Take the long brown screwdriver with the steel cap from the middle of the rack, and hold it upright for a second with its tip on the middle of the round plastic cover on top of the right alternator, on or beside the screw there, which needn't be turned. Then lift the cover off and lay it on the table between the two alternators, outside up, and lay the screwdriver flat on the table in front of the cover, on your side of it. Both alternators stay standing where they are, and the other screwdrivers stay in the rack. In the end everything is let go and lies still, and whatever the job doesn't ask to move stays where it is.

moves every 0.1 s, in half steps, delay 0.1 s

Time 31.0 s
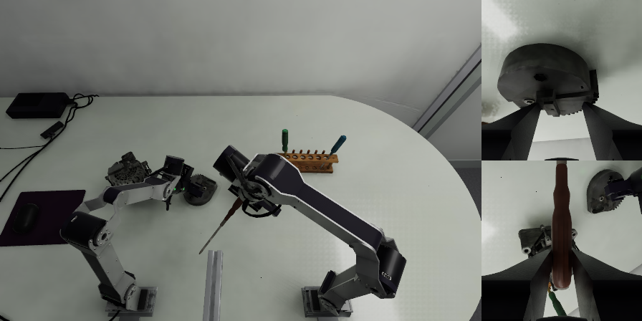C555 R497653330486593535420469552018 L451712372527582551411500546054

L496504502
L496504502
L494504501
L496502499
L498504499
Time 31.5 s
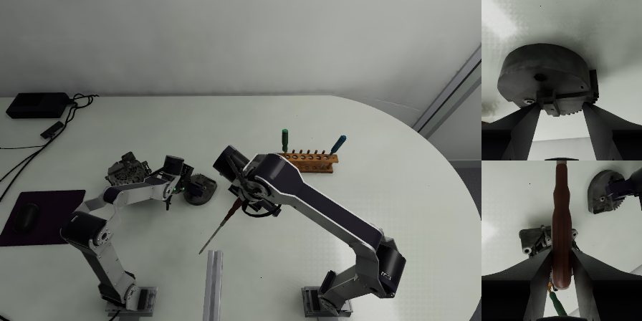C555 R497653330487593535420469552018 L450712373527581552411500546054

L498504499
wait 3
L500502497499500502524
L500502497499500502524
L500502497500500500519
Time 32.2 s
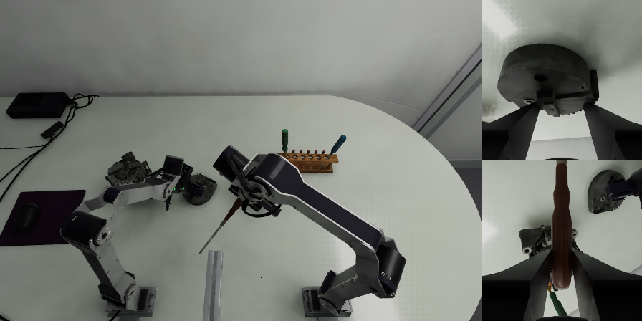C555 R497653330487593535420469552018 L450713373527581552411500546065

hold
hold
hold
hold
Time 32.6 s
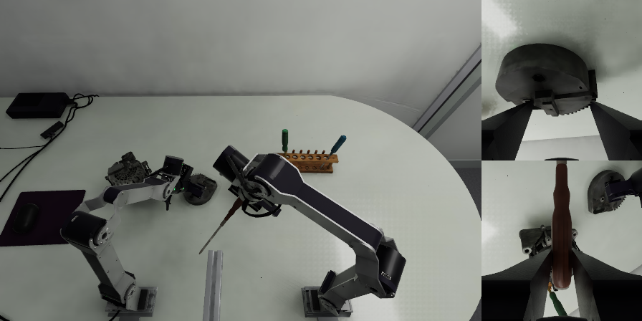C555 R497653330487593535420469552018 L450713373527581553411500546076

R489518502493506503490 L499484494
R478536504486510505490 L497468490
R468556507481514506490 L494446488503498500500
R464564509478516506490 L494424491510496497500
R471556506482512504490 L496428495511498495500
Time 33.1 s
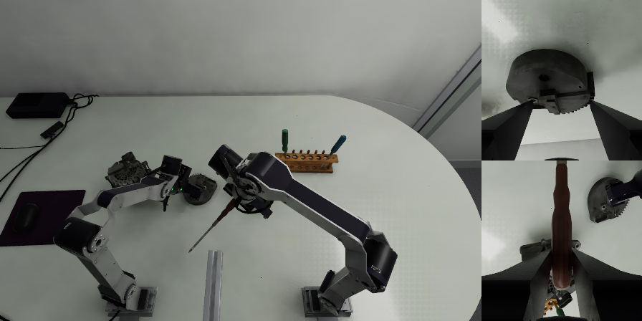C555 R492660330484595526427471561018 L449709369526583550411500545076

R471552506482512504490 L494424491514496495500
R468554507481514506490 L492420484515494493500
R466554510483514507490 L491418481516494494500
R467556508481514506490 L490414480519494494500
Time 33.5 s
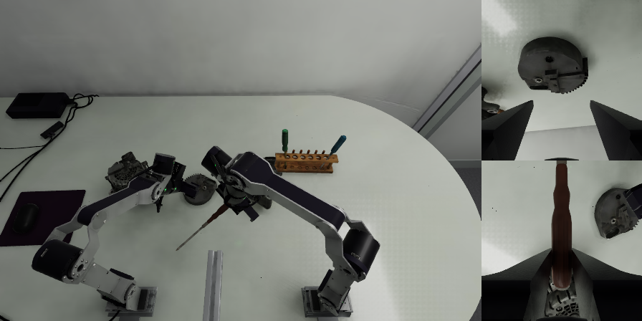C555 R485671332482597515435477572018 L447697365526580554410500543076

R467558505479514505490 L489414477517494493500
R468558507479514505490 L489414477517494493500
R465558507480514508490 L485412477520494492500
R464558509480514508490 L483414473520492492500
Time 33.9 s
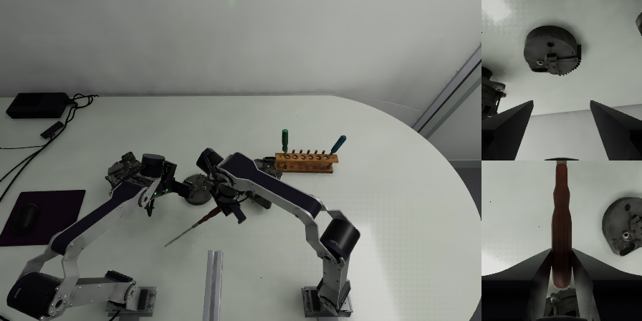C555 R479682333479598502444486581018 L444684360526575562408500539076

R467556508481512506490 L481420474519492494500
R469558509484512506490 L471426472520490492500
R469562509484512506490 L460432466522488494500
R473558507485510507490 L456440468521488495500
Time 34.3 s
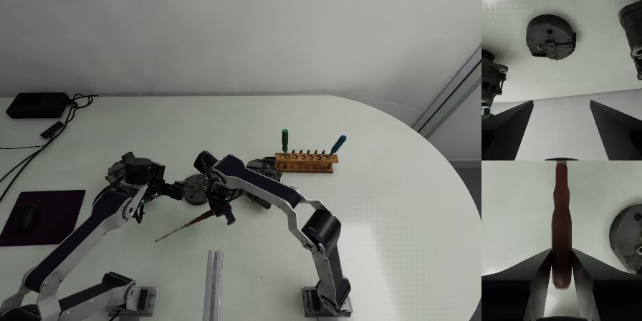C555 R472694334474596492453495588018 L440673354525568569406500534076

R480560508490506503490 L451446469519486494500
R487566508494504501490 L443450466519484494500
R488568506 L440452464521482495500
R494562505 L441454465521484495500
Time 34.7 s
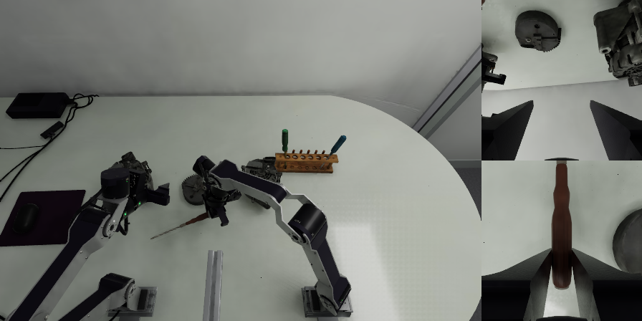C555 R467705337471595488457498590018 L430666347519561577403499524076

R496552502 L448458470518486496500
R499542502 L453462476517486497500
R499534502 L462466480514488498500
R499522502 L473474486511492498500
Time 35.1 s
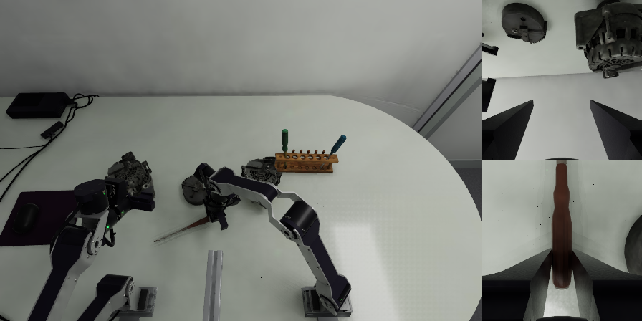C555 R467715337472595487457500590018 L421661342513554583401500516076

R498518499 L479476488510494500500
R500514497 L481480489510494500500
R500512497 L483480490508496499500
R500510497 L484482491507496500500
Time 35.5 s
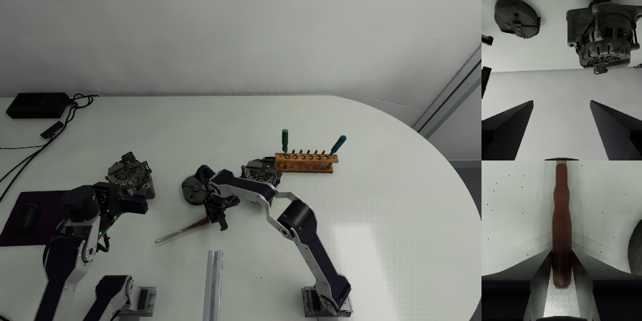C555 R467718338472595487457499590018 L417659339511551586401500513076

R498510499 L483480493507494500500
R498510499 L486480492508496499500
R500508497 L486480492507496500500
R501506498 L488482496506496502500
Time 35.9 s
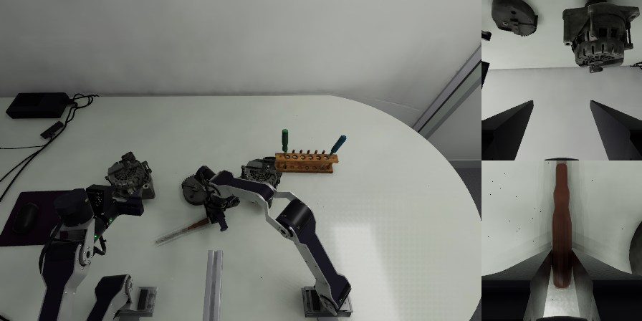C555 R466720338471595487457499590018 L415658338509549587401501510076

L496486499506500502500
L500488500
L499486502
L499486502
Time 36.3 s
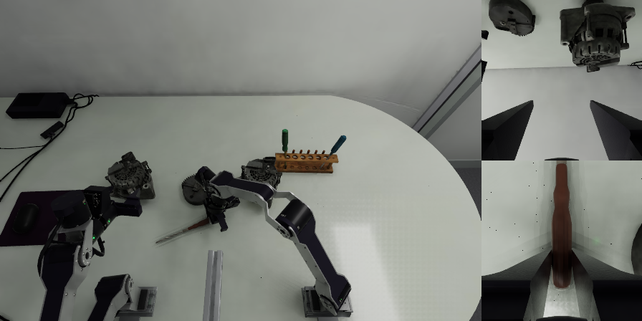C555 R466720338471595487457499590018 L414657337508549587400500510076

L499486502
L500488500
L500492500
L500494500
L500496500
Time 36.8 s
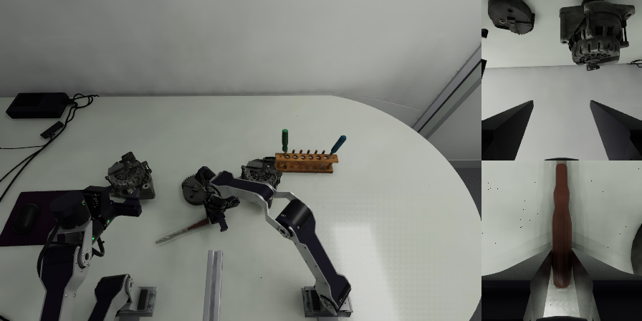C555 R466720338471595487457499590018 L414657337508548588400500510076

hold
hold
hold
R500498500499500502525
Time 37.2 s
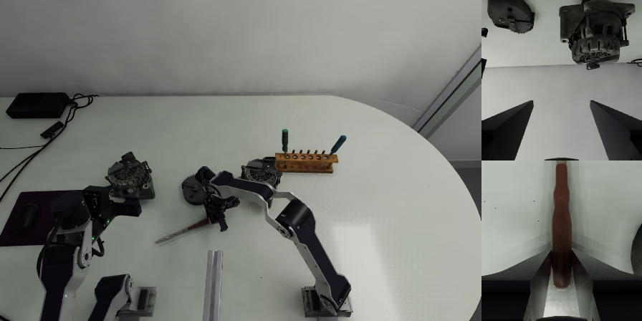C555 R466720338471595487457499590018 L414656337508547588400500510076

R500498500499500502525
R502500501500500500518
hold
hold
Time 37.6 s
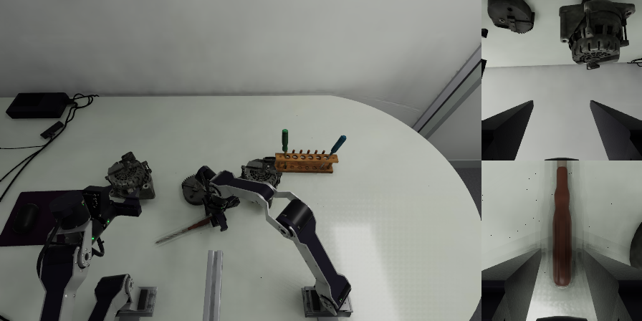C555 R466720338470595487457499590041 L414656337508547588400500510076

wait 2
R500486500
R500470500
R502444497
R502422497
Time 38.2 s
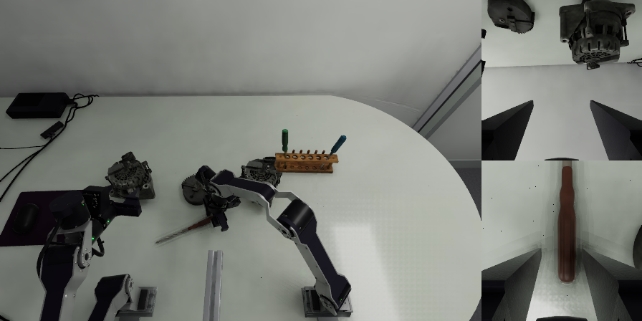C555 R467718337472595485457501590041 L414656337508547588400500510076

R510404490
R518396486
R521392481
R523392482
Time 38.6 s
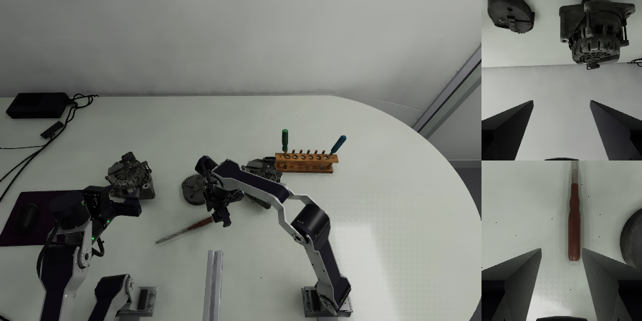C555 R470700334472595485457501590041 L414656337508547588400500510076

R518410486
R513426489
R506460495
R503484500
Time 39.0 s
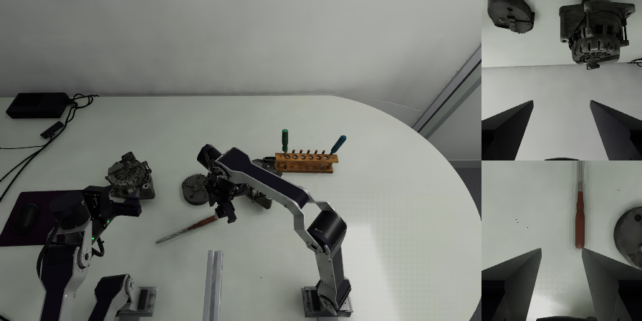C555 R474684331471595487457499590041 L414656337508547588400500510076

hold
hold
hold
hold
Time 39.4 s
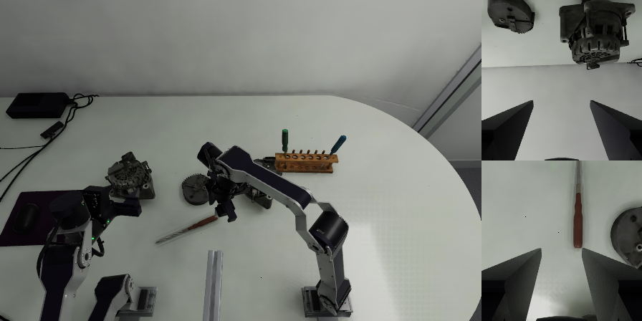C555 R474682331470595487457499590041 L414656337508547588400500510076

hold
hold
hold
hold
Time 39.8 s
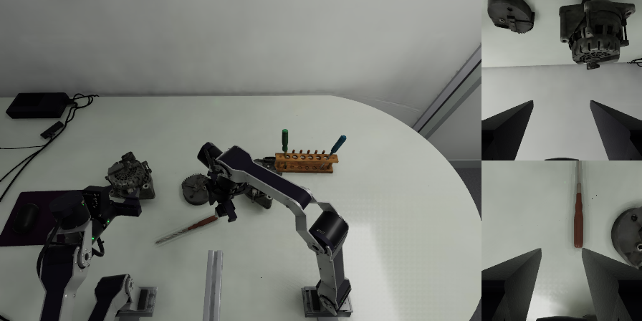C555 R474682331470595487457499590041 L414656337508547588400500510076

hold
hold
hold
hold
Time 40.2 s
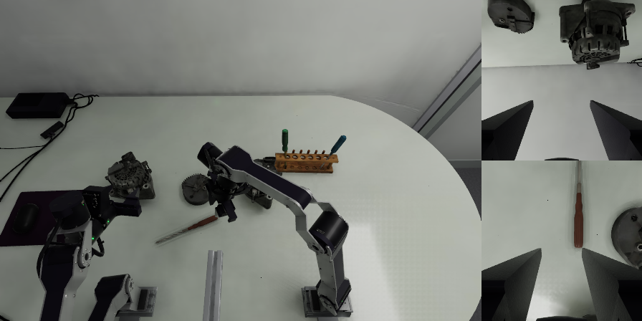C555 R474682331470595487457499590041 L414656337508547588400500510076

hold
hold
hold
hold
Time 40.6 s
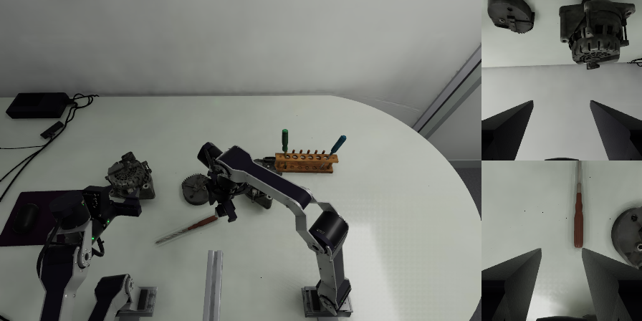C555 R474682331470595487457499590041 L414656337508547588400500510076

done
